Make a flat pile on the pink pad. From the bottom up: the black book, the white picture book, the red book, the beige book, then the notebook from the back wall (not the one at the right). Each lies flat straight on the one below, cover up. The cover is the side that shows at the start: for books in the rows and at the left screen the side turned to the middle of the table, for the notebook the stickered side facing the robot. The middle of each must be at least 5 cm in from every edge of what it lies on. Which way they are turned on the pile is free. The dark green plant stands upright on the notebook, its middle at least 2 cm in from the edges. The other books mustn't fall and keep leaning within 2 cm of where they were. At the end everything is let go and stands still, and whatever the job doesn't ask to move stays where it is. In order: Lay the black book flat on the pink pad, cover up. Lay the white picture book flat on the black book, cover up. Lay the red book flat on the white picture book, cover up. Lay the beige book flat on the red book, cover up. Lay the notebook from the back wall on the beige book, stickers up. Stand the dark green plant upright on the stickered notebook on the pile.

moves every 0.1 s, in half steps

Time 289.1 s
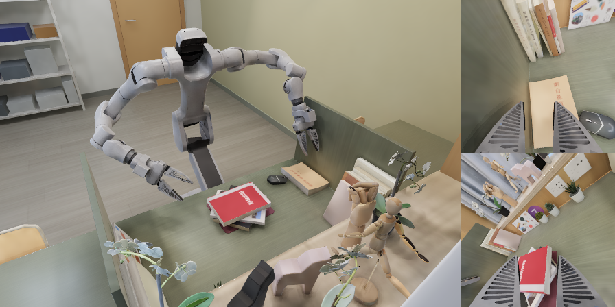C535 R455694462586540469449575458073e357663562 L600700540530586458408514463056e563604650 E500533

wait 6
L508516477505496498500
L514532453510494498500
L512520457507496499500
L512518452507496499500
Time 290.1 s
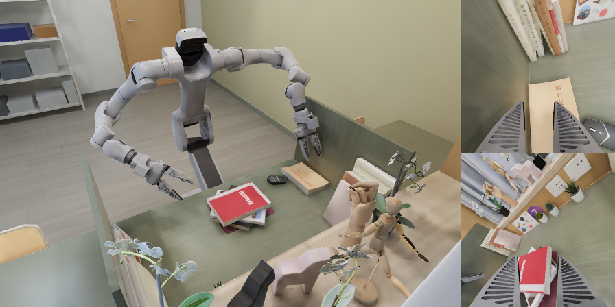C535 R455694462586540469450575458073e357663562 L602705533531588464410516460056e569601640 E500533

L513530446509494500500
L516530441510494499500
L534506411505492496500e545560408
L544500388505490496500e551606389
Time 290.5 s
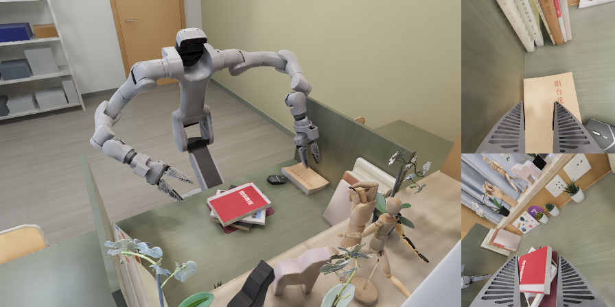C535 R455694462586540469449575458073e357663562 L602716533531591473411517458056e573604630 E500533

L543504373506490497500e549616370
L533512345508492498495e555588334
L514498342505500498495e551558341
L506478349503504495500e543526360
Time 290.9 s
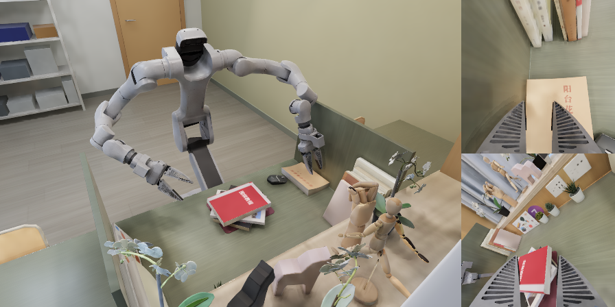C535 R455694462586540469450575458073e357663562 L606723529531593479414518452051e577615620 E500533

L513480346504504493500e539508344
L522478357504502493500e532492351
L528484376502500492500e520492370
L530490393499498493500e508498396
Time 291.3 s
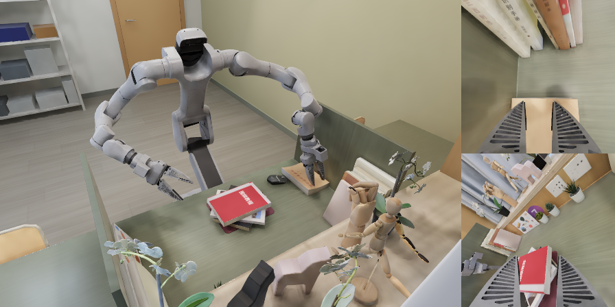C535 R455694462586540469450575458073e357663562 L607727513532594485414522454051e581617601 E500533

L526494423496498495500
L508520464
L499536486
L496540491
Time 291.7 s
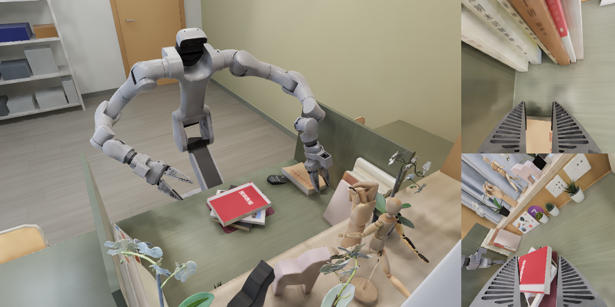C535 R455694462586540469450575458073e357663562 L610731506534593484415523453051e581619593 E500533

L494538499e499502488
L492534502e499498493
L500506504
L491498513
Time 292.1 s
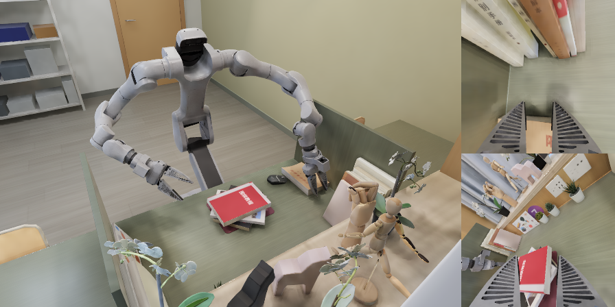C535 R455694462586540469450575458073e357663562 L609737507533593484415523453051e581620593 E500533

L482498529
L476500540
L474502548
L473502551
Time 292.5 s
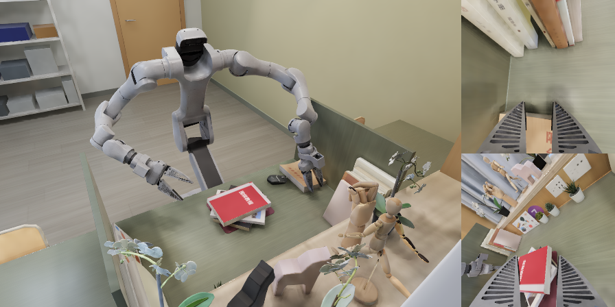C535 R455694462586540469449575458073e357663562 L605736514534593483415522453051e581618600 E500533

L472502553
L473502554
L474502552
L473502554
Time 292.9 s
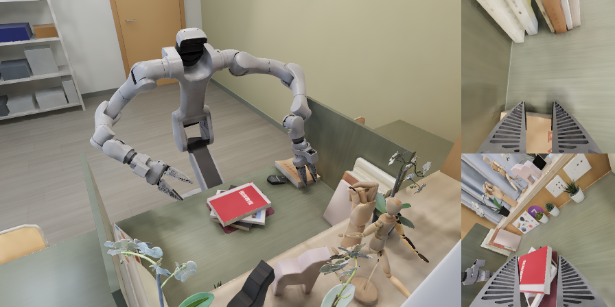C535 R455694462586540469449575458073e357663562 L600736522534593483415522453051e581614607 E500533

L472502553
L471504555
L471504555
L471504555
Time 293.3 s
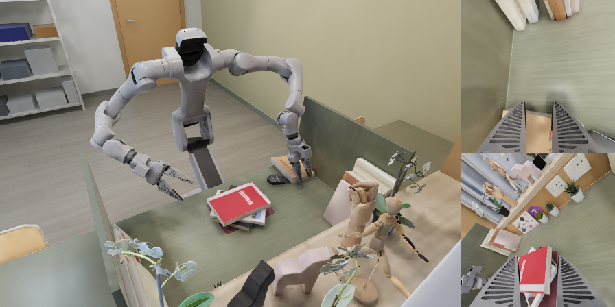C535 R455694462586540469449575458073e357663562 L595736531534592483415523452051e580610614 E500533

L470504552
L469506554
L475490546
L473478551509500505500e481502540
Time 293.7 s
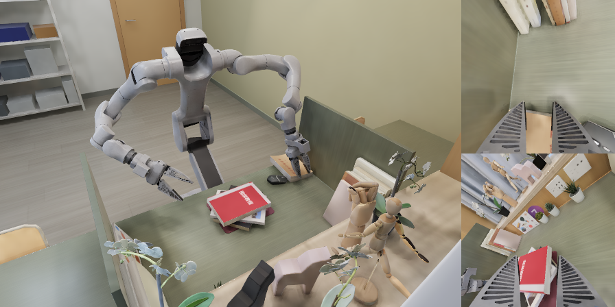C535 R455694462586540469449575458073e357663562 L594730533535591480415522451051e577608620 E500533

L463466560502496508500
L454466564495492513500
L438480587486488518500e440540645
L428484609479482523500e413566687
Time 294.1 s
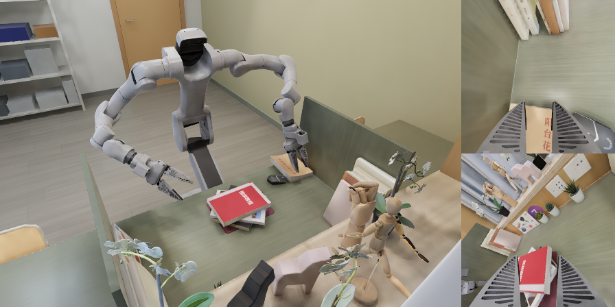C535 R455694462586540469449575458073e357663562 L588721534532591474415515449051e571611633 E500533

L446492614482482520500e414552674
L455498630481478519500e388544680
L447508624480478521500e371536665
L453512579488486518500
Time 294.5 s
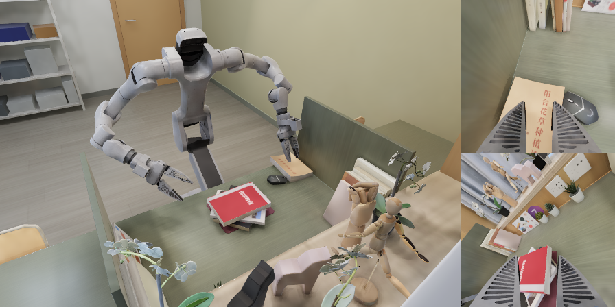C535 R455694462586540469449575458073e357663562 L580719552525589463421497438051e552619662 E500533

L463502560483486516500
L465488556475484514500
L458492570472480519500e341502589
L462494571471480521500
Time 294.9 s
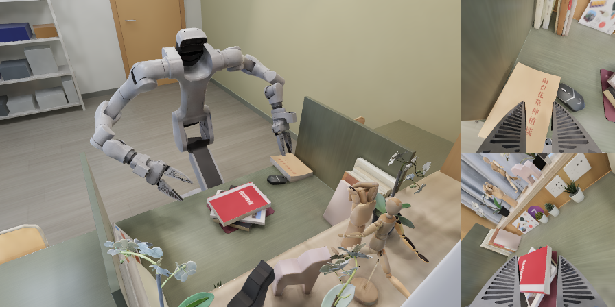C535 R455694462586540469449575458073e357663562 L573716562520584449429477434051e528621678 E500533

L468496572470480518500
L472496569470480518500
L477496565470478518505
L484500564471478516505
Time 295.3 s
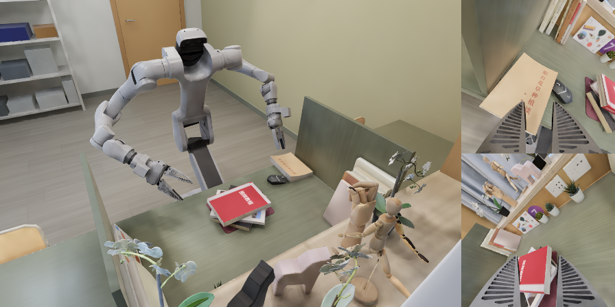C535 R455694462586540469449575458073e357663562 L567715573517573434441454434053e502616684 E500533

L484504560470478518500
L487506559470478518500
L489510555471480516500
L491512552471480516500
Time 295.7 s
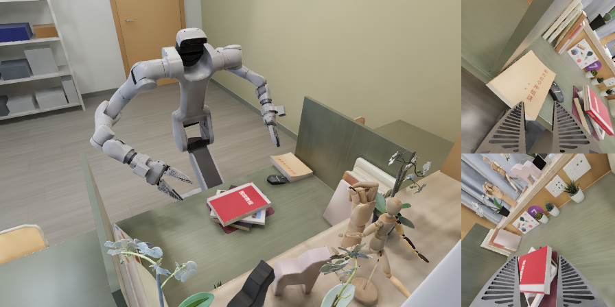C535 R455694462586540469449575458073e357663562 L563716583518559421456433440055e490615683 E500533

L495514547471480516500
L498518542471480516500
L499520536469482515500
L499522531469482515500
